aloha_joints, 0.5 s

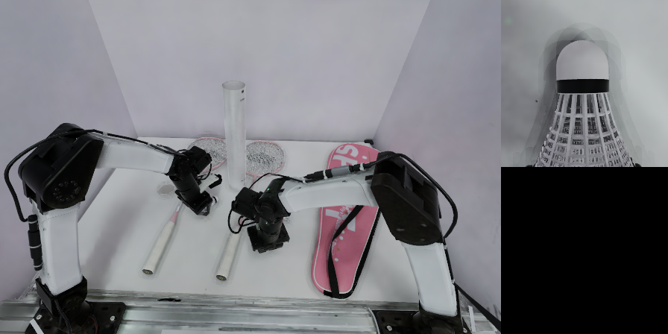R joints 63 122 86 -50 4 45, 198 -40 17, 10 3 -99, -31 95 0, 23. L joints -34 113 73 -37 2 7, 335 175 25, 17 -15 -97, -67 -75 0, 57. Camera -177 1 658, 75 1 -66, 3 -100 1
[-0.602, 1.971, 1.268, -0.642, 0.037, 0.126, 0.61, 1.091, 2.137, 1.499, -0.872, 0.073, 0.778, 0.24]

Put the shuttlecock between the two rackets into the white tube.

[-0.621, 1.958, 1.257, -0.643, 0.015, 0.032, 0.61, 1.091, 2.095, 1.549, -0.962, 0.073, 0.774, 0.24]
